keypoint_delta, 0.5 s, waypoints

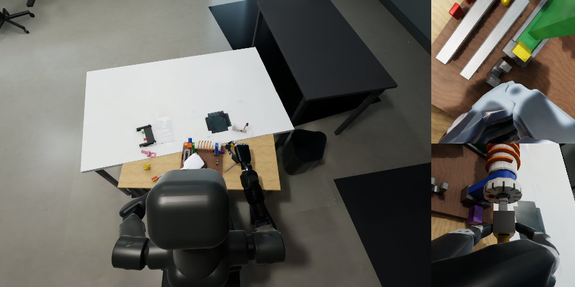R 88 1027 533, -66 52 54, 3 -70 71, 25, tips -22 106 164, -24 151 181, -27 98 112, -46 102 113, -63 103 107. L -88 1105 454, 8 99 14, 80 -15 59, 0, tips 47 118 156, 48 146 158, 42 111 103, 62 113 95, 77 117 89. Camera 1125, 1 88 47, 100 -2 0

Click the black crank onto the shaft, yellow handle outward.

R483500502500483515498518480t500500500i500500500 L501510499496501494496500494t500500500i500500500r500500500
